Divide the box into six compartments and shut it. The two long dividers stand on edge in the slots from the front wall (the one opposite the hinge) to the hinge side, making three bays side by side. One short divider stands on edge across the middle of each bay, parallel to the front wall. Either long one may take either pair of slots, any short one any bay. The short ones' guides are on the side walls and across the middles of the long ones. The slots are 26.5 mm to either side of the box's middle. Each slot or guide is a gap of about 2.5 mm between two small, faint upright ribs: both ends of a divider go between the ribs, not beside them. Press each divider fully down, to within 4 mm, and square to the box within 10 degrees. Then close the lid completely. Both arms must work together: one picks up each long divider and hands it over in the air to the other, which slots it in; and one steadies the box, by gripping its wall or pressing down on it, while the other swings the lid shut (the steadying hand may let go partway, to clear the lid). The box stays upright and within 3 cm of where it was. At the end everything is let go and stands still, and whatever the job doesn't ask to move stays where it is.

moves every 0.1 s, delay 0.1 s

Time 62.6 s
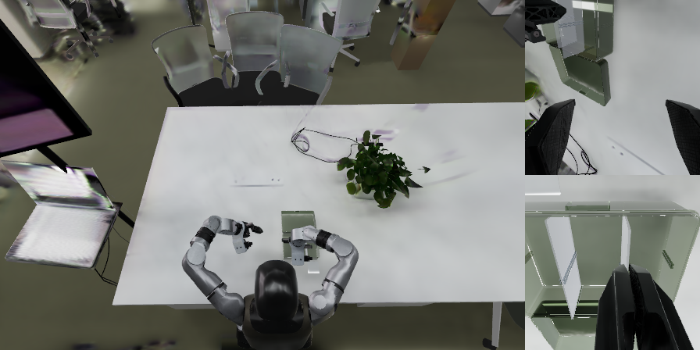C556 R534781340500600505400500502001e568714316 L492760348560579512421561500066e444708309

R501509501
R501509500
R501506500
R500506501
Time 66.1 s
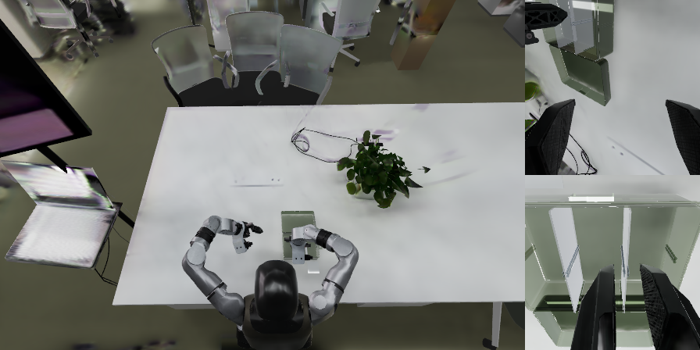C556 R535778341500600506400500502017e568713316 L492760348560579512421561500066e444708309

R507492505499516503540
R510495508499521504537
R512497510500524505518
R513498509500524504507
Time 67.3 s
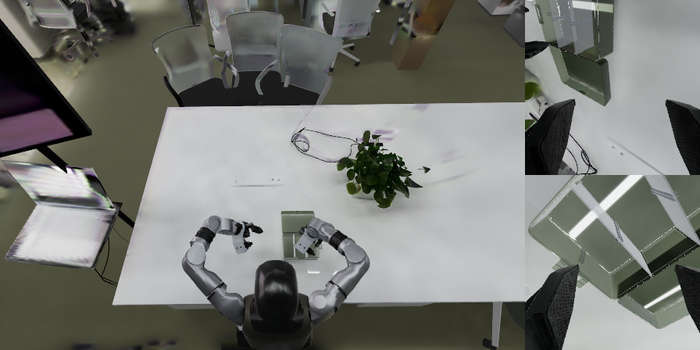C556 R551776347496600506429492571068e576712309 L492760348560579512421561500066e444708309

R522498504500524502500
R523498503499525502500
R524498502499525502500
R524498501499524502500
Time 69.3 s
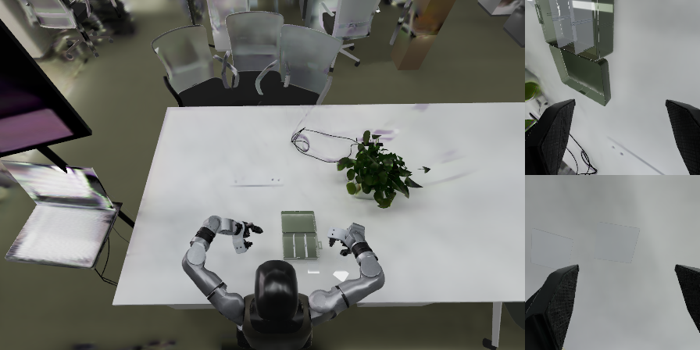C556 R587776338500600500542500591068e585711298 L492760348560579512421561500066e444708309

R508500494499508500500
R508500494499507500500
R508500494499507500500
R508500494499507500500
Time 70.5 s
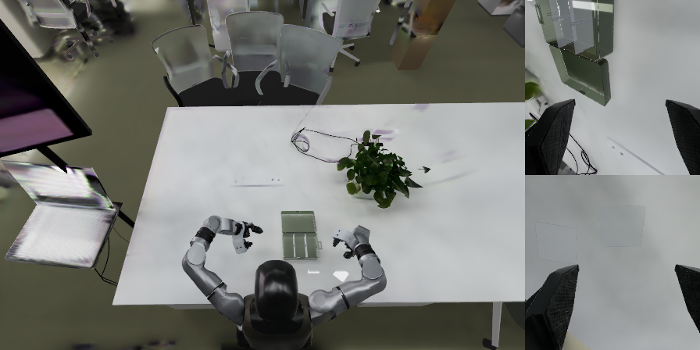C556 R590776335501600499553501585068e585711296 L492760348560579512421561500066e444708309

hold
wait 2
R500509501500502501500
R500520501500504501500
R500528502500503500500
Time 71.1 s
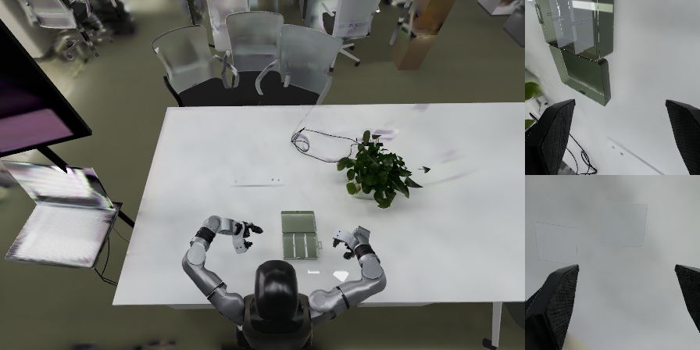C556 R591780335500600498556502583068e585712297 L492760348560579512421561500066e444708309

R498529503
R499525503
R500521502
R500516503
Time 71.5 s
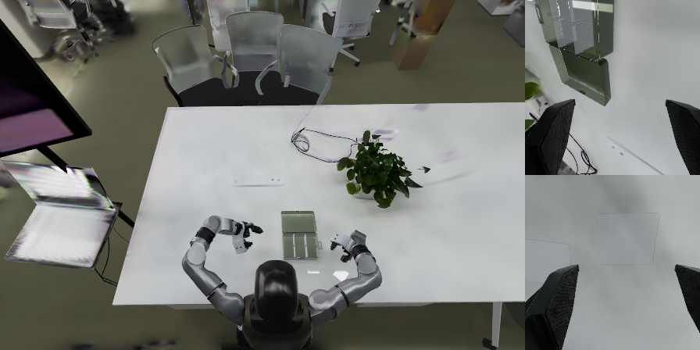C556 R590790335501600498556502583068e584717300 L492760348560579512421561500066e444708309

R500510502
R500508502
R500508501
R500509501
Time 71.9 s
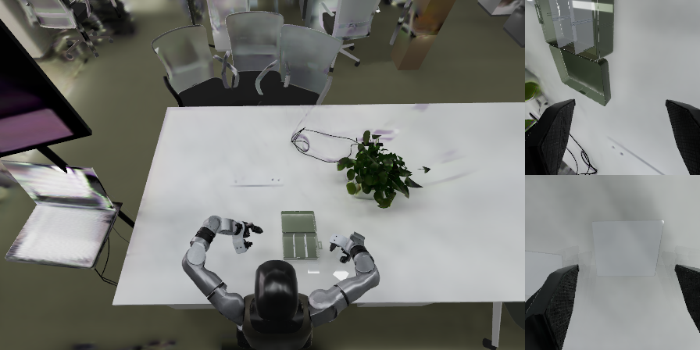C556 R590793335501600498556501583068e584719301 L492760348560579512421561500066e444708309

R500507501
R500507501
R500506501
R500507501
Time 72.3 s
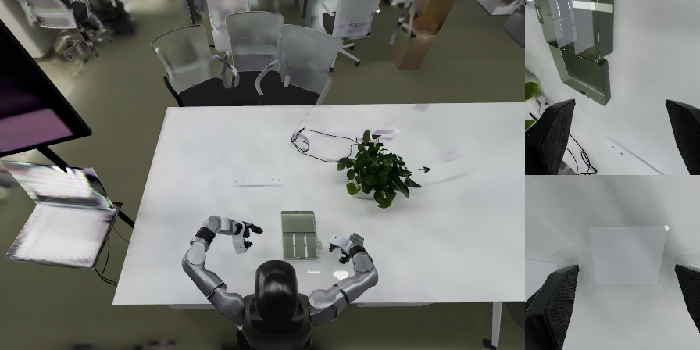C556 R590796335500600498556501583068e583721301 L492760348560579512421561500066e444708309

R500505500
R499503500
R498503498
R499503498
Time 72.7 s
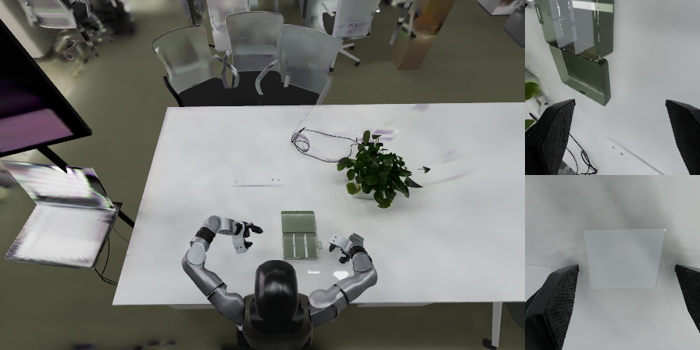C556 R591796336501600499556500583068e583722302 L492760348560579512421561500066e444708309

R498503498
R498503498
R498503498
R498503498
R499503498
R499503498
R499503498
R498503498
R498503498
R499503497
R498503498
R498504498
R499504497499500501495
R498504498499499501495
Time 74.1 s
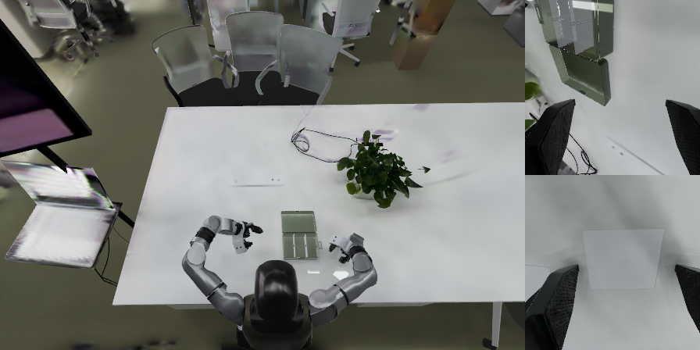C556 R591796336500600500557500582067e583722302 L492760348560579512421561500066e444708309

R498504497499499500495
R498504497499499500495
R498504497499499500495
R499504497499499500495
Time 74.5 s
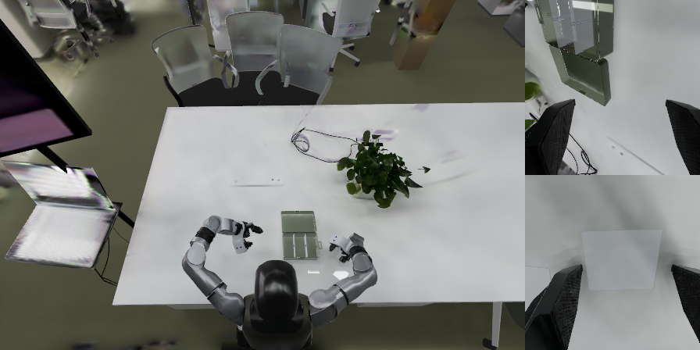C556 R591796336500600500557500582061e583722302 L492760348560579512421561500066e444708309

R499504497499499500495
R499504497499499500495
R499504497499499500495
R499504497498499500495
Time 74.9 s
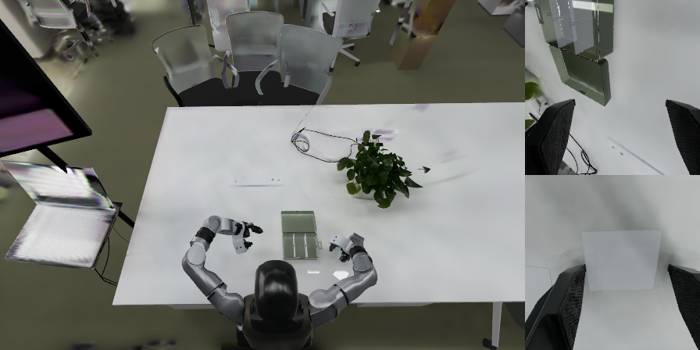C556 R591796336500600500557500582056e583722302 L492760348560579512421561500066e444708309

R499504496498499500495
R499504496498499500495
R498504496498499500495
R498504496498499500495
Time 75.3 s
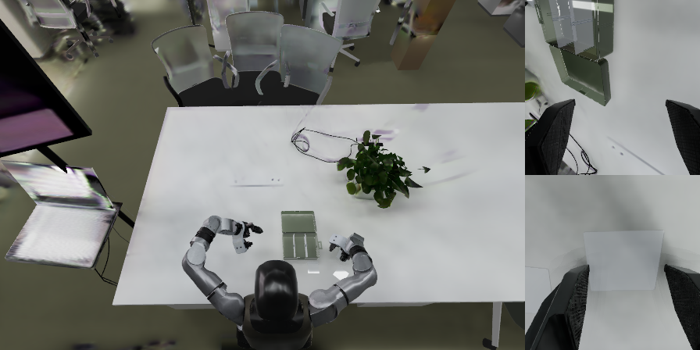C556 R591796336500600500557500582051e583722302 L492760348560579512421561500066e444708309

R499504496498499500495
R499504496499499500495
R499504496499499500495
R498504496498499500495
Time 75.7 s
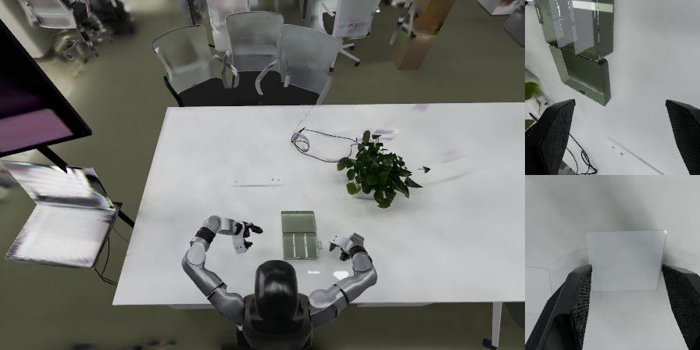C556 R591796336500600500557500582048e583722302 L492760348560579512421561500066e444708309

R499500496498500499509
R500496496
R499488496
R501480497
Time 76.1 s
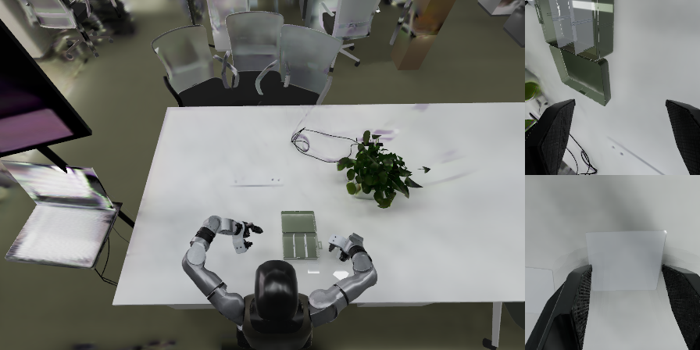C556 R590796335499600499556502583049e583720301 L492760348560579512421561500066e444708309

R502471500
R502467500
R501478499
R501490498
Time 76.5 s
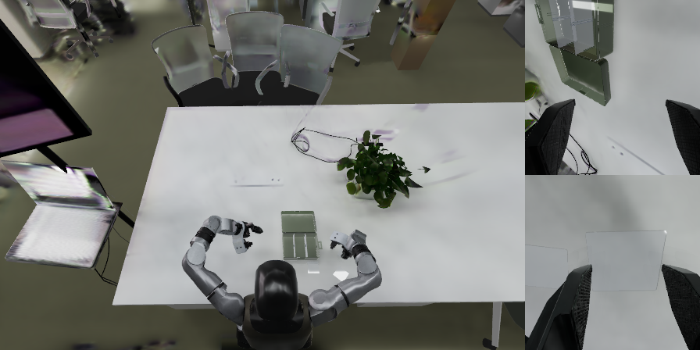C556 R590786336500600499557501582049e584716299 L492760348560579512421561500066e444708309

R501497499
R502497501
R503497501
R503497502
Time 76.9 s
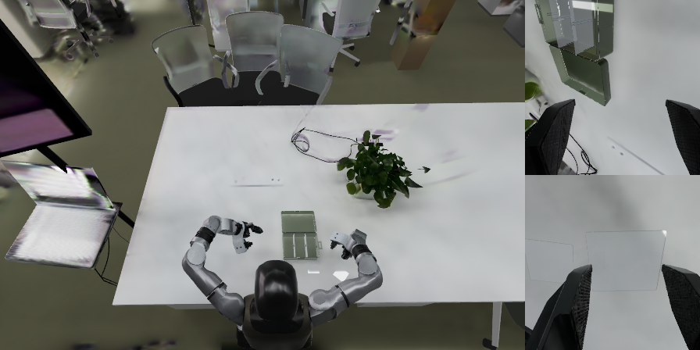C556 R590786335500600498556502583049e584715299 L492760348560579512421561500066e444708309

R502498501
R501498501
hold
hold
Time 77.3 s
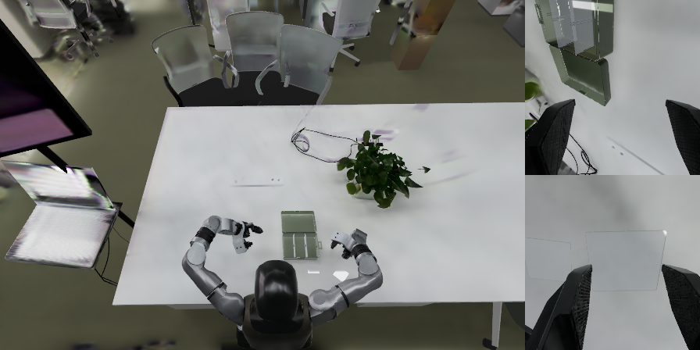C556 R590785336500600499556501583049e584715299 L492760348560579512421561500066e444708309

hold
hold
L516498495499502493500e501503502
L548493482496506479500e502511505
L573484469493507466500e502518507
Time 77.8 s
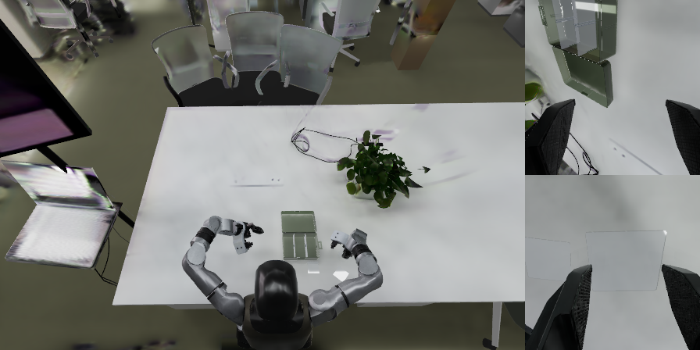C556 R590785336500600499556501583049e584715299 L497760346567574510426567500066e445710310

L567478471493506467500e502517505
L539480484497503480500e501508503
L516487496500501491500
L505494499500500497500
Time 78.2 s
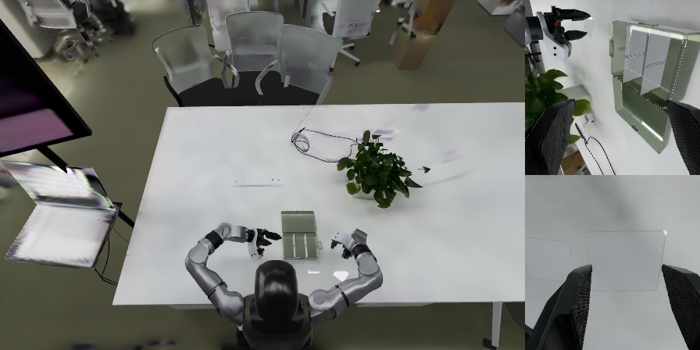C556 R590785336500600499556501583049e584715299 L513756339585553502447585499066e445714311

L503496499
L503497499
L502497499
L501498500
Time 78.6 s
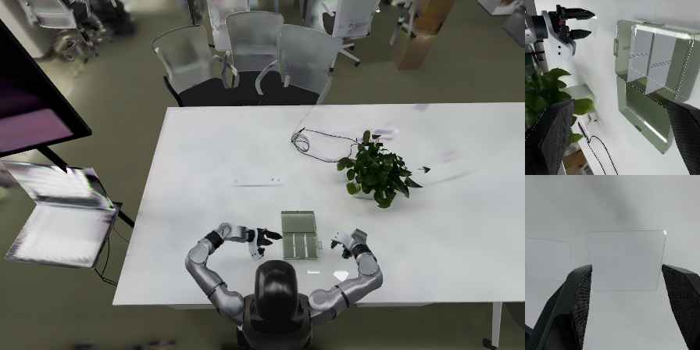C556 R590785336500600499556501583049e584715299 L514755339585552502448585499066e445714311

hold
hold
R487496506502495503500
R474492513504490506500
R470492514504489507500
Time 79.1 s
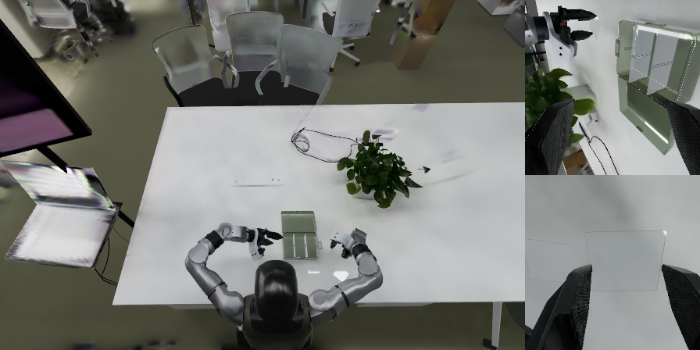C556 R587784337498600500553501585049e584714299 L514755339585552502448585499066e445714311

R466490515504487508500
R462488515504485509500
R467489512504487508500
R466488510504486508500
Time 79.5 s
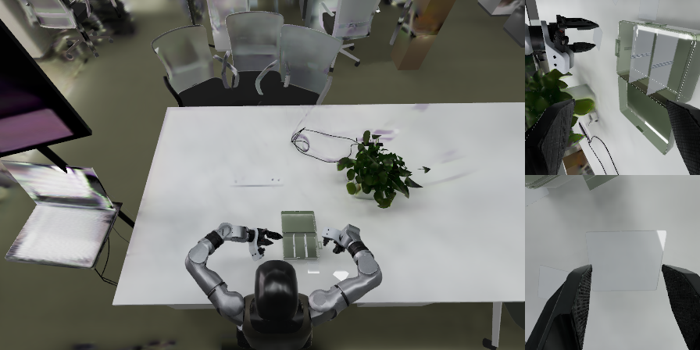C556 R576780341489599503540501592049e583713300 L514755339585552502448585499066e445714311

R463486510505484508500
R467487510505486507500
R466485508505485507500
R463482507505483508500
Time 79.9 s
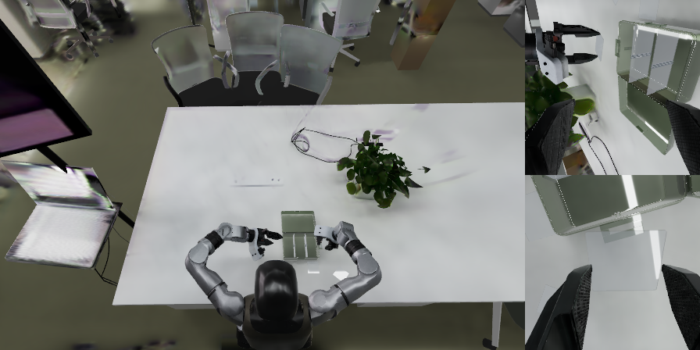C556 R566776344480598506525499597049e583712301 L514755339585552502448585499066e445714311

R468485505504486507500
R466487504504484507500
R462486503505482507500
R470488503505486505500
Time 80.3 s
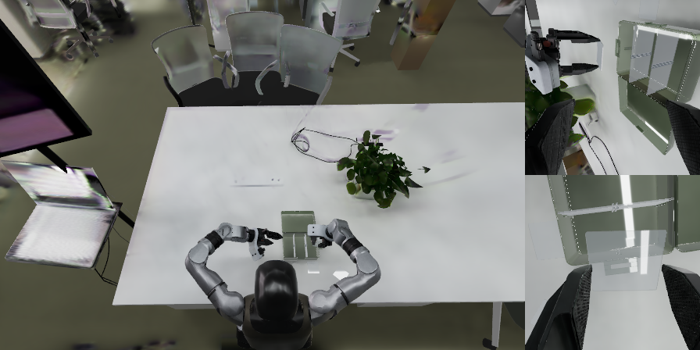C556 R555771345472596506507496600049e582711302 L514755339585552502448585499066e445714311

R469490500505485506500
R465490500506482507500
R457487498507478509500
R456486497508478509500
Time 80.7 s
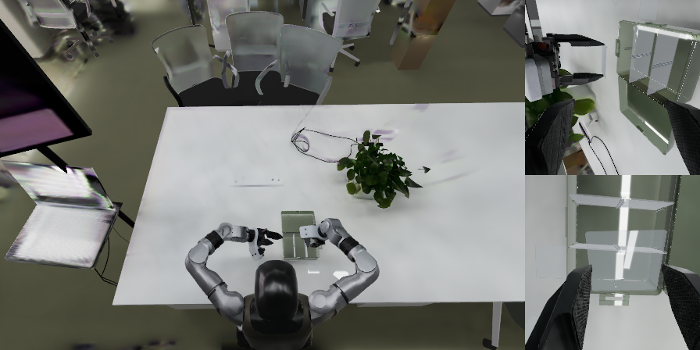C556 R545768344464593504488491599049e581711303 L514755339585552502448585499066e445714311

R470490498505485506500
R473490496505486506500
R473490495505487506500
R472489495505486507500
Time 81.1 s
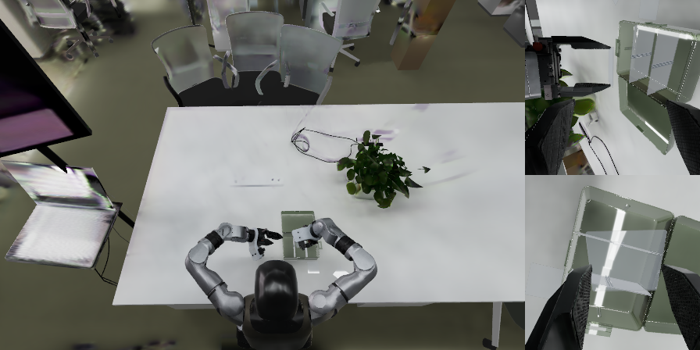C556 R537766343458591503473485595049e580711305 L514755339585552502448585499066e445714311

R479491497504490505500
R482492497503492504500
R483492496503492504500
R483492496503492504500
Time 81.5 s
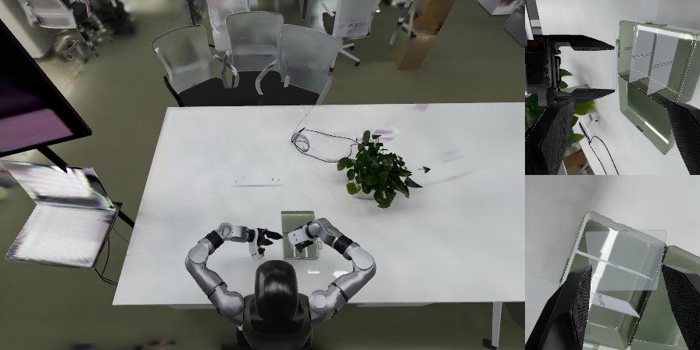C556 R531764342455589501465481592049e579711306 L514755339585552502448585499066e445714311

R485492497503493504500
R486493497503494504500
R487494497502494504500
R487494497502494504500
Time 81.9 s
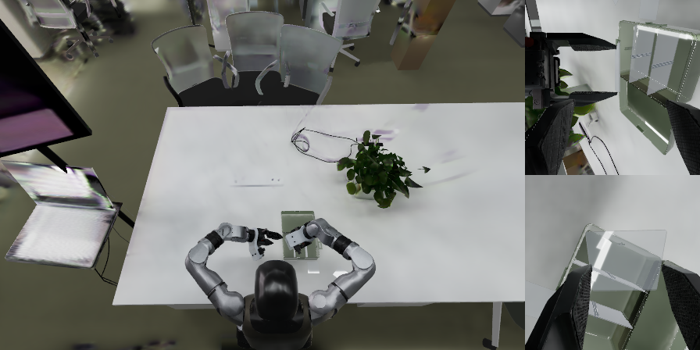C556 R529763341452588500460478589049e579711306 L514755339585552502448585499066e445714311

R488494498502494503500
R489494497502495503500
R491495498502496502500
R493496499501497502500
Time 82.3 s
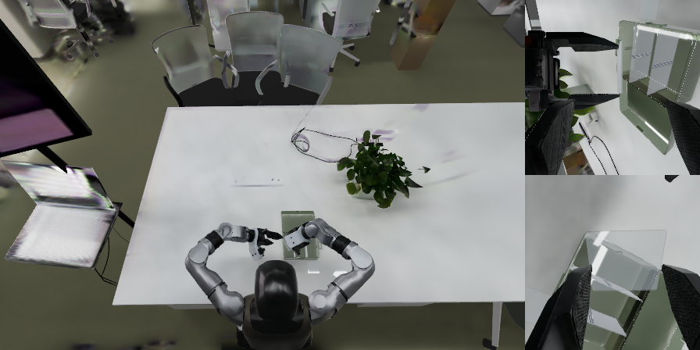C556 R527762340451587499456477587049e579711307 L514755339585552502448585499066e445714311

R494496500
R494496500
R494496500
R496497500
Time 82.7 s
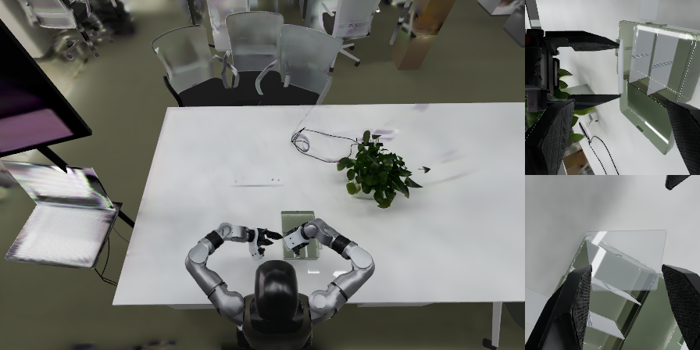C556 R526762340450587499455476586049e578711307 L514755339585552502448585499066e445714311

R497498500
R498499500
hold
hold
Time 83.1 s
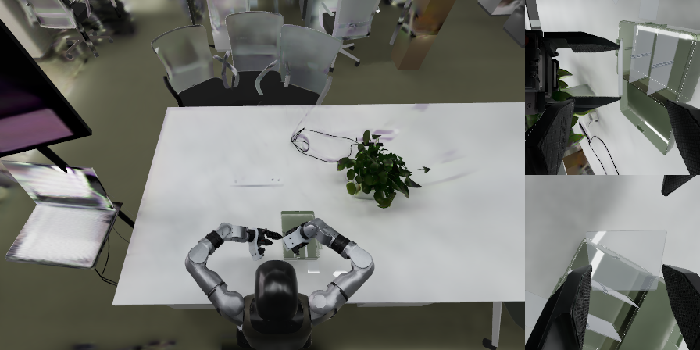C556 R525762340450586499455475586049e578711307 L514755339585552502448585499066e445714311

hold
L503502498500500500478
L506504496500501500478
L507506496499501500488
L506508496
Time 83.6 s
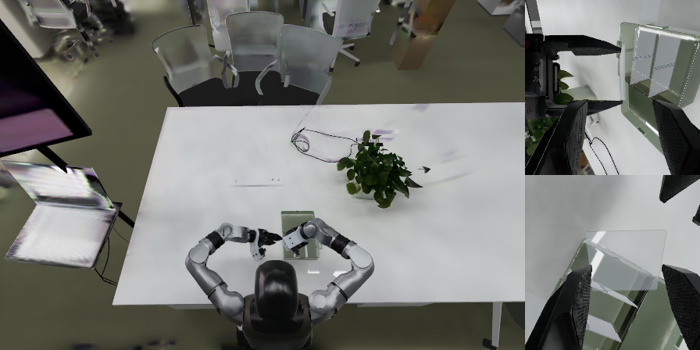C556 R525762340450586499455475586049e578711307 L516755338586552501448586499046e446714312

L505508497
L504507497
L502506498
L502506499500500500480
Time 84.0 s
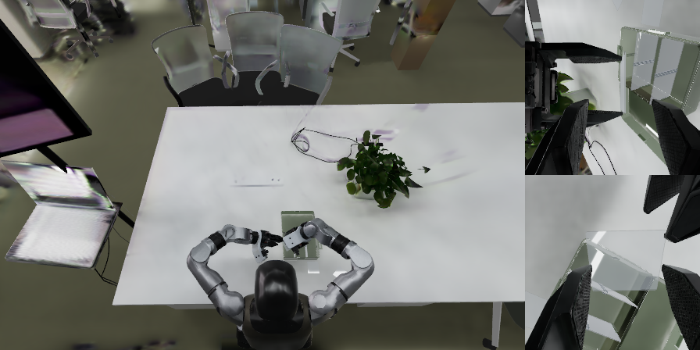C556 R525762340450586499455475586049e578711307 L518756337586551501449586499046e446715313

L503506499500500500480
L503506500500500501489
L503506500
L503506500
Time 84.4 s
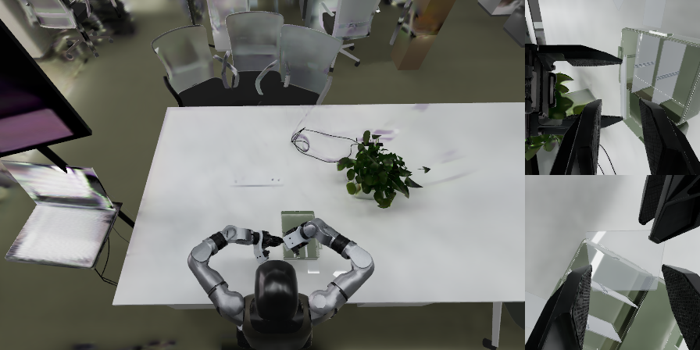C556 R525762340450586499455475586049e578711307 L519757337586551501449586499026e447716313

L502506500
L502506499
L502506500
L503506500500500501492
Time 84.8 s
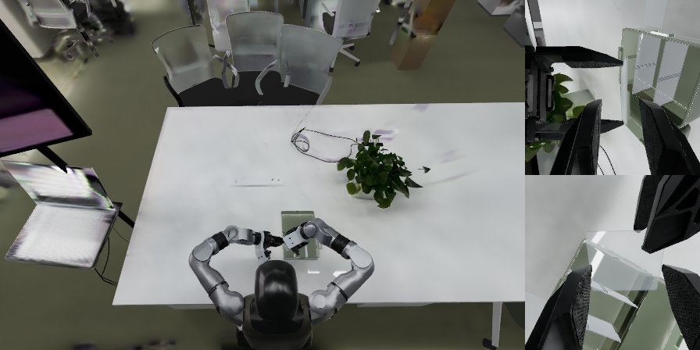C556 R525762340450586499455475586049e578711307 L520758337586551501449586499026e448716314

L503506500500500501492
L502506500500500501495
L502506500
L502506500
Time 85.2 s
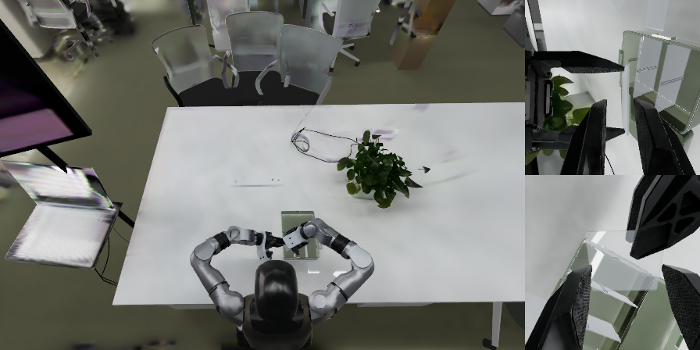C556 R525762340450586499455475586049e578711307 L522759336586551500450586499018e449717314

L501506501500500501482
L499505501500500501482
L498504500500500501494
L500502500
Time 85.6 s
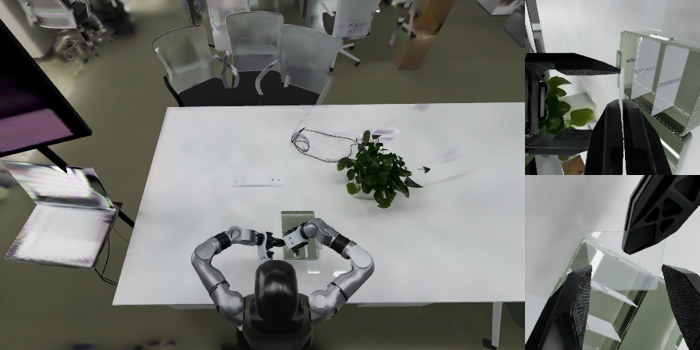C556 R525761340450586499455475586049e578711307 L522760337586551500449586498001e449717315

L499502500
hold
hold
hold
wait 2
